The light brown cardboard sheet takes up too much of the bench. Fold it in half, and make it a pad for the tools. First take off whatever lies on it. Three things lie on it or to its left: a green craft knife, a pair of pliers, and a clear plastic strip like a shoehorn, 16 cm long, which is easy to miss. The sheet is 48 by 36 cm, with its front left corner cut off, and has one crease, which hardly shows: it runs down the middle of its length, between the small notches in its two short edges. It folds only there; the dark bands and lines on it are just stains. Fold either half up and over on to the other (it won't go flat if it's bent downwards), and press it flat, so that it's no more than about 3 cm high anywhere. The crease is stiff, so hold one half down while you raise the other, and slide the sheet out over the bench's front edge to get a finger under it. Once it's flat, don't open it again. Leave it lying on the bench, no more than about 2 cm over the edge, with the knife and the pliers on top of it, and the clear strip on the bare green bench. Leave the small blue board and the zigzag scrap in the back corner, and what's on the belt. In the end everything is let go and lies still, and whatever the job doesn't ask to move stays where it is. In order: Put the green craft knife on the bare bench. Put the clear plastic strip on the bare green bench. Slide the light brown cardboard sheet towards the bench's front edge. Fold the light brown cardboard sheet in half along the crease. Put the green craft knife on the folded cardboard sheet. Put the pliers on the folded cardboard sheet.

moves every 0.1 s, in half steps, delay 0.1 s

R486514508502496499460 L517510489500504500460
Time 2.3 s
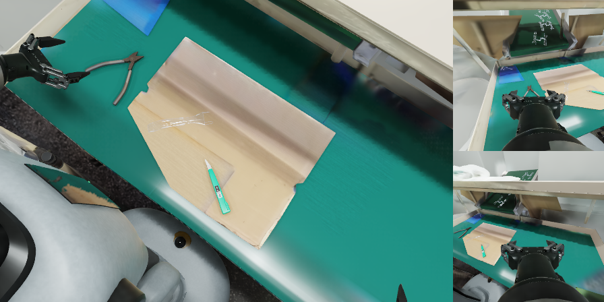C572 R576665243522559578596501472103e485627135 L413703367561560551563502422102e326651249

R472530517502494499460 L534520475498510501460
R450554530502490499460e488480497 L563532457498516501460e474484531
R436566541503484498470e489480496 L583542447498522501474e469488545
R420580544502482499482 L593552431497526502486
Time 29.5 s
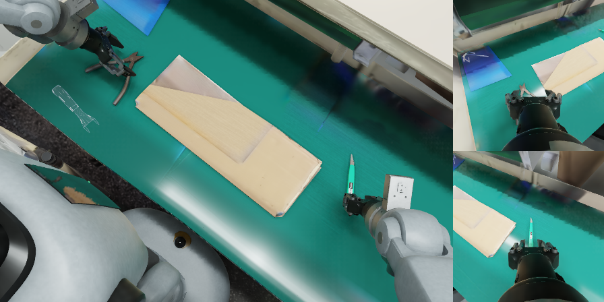C572 R570726292505591542599500488042e564593199 L433728378537591517549497413090e334604350

R503502498 L467498491497464510500e490504490
R503502498 L467498491497468510500
L468498489496470508500
L479498493497478505500
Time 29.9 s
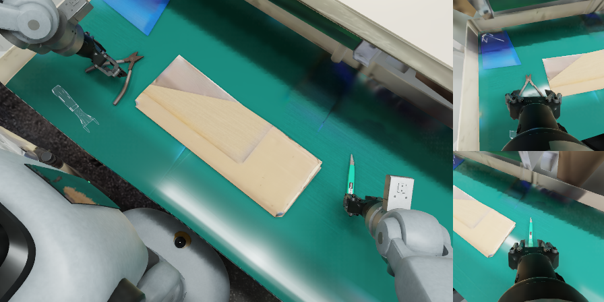C572 R570727292505591542599500488042e564593199 L424728376524594523570500428090e331606348

L492498496500486503500e516476513
Le516474513
L499498496
hold
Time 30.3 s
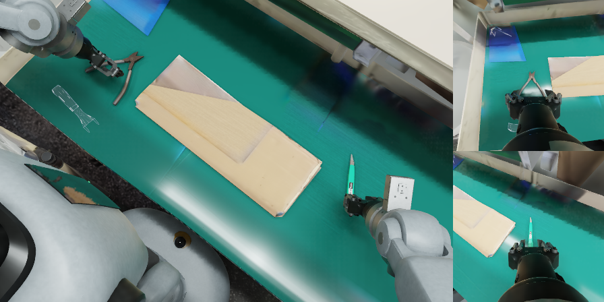C572 R570727292505591541599500488042e564593199 L423728376521595524574501433090e332604349

hold
hold
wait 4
R499516518500502500500 L509512511500502500500
R500534536 L516522520
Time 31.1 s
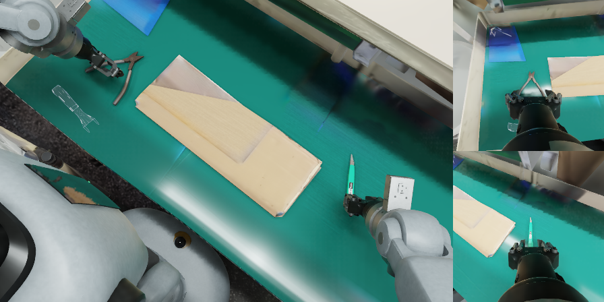C572 R571728293506591542599500487042e565594202 L424729376522595524574500432090e335603351

R499548534500502500500 L519532533500502500500
R500556523 L519542533500502500500
R499544508 L510540525
R500526503 L503536510
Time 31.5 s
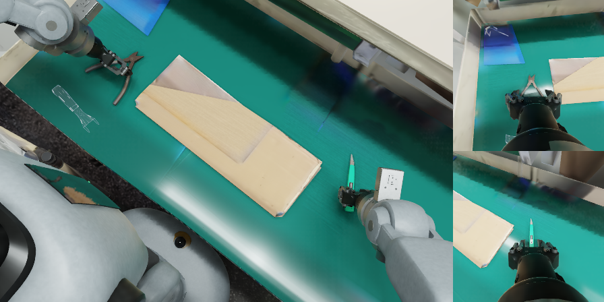C572 R570737298506591541599500486042e567597211 L428736381522595524573500431090e347598360

R501510502 L501526504
L501516504
L504506505
L504500502
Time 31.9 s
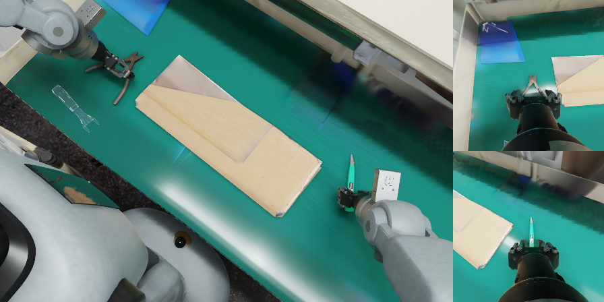C572 R571739298506591541599500486042e567598212 L427740381521595523573501431090e351598362

L504498502
L504498502
L504500502
L504500502
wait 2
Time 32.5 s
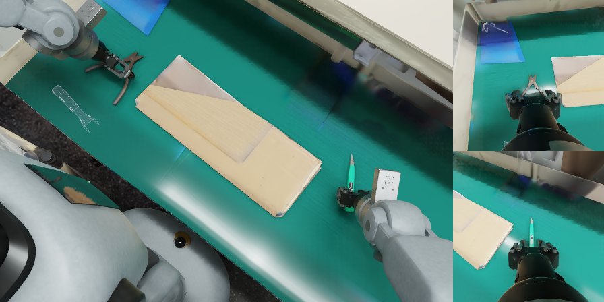C572 R570739298506591542599500486042e567598212 L428740382522595524573500431090e351598362

hold
R500500500500500500460 L500500500500500500460
R500500500500500500460 L500500500500500500460
R500500500500500500470 L500500500500500500460
R500500500500500500484 L498500501500500500460
